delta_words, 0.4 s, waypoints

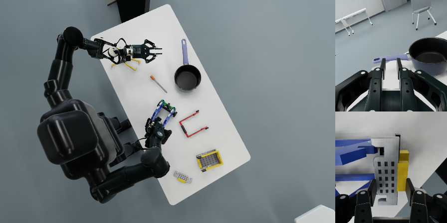R -90 1420 107, -14 99 7, -56 -3 -83, 47. L -41 1294 541, 95 28 13, 5 30 -95, 24. Camera 1512, 0 99 14, 100 0 0

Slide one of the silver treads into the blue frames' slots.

R right 1 down 5 away 4 tipaway 0 close 44 L right 0 tipaway 0
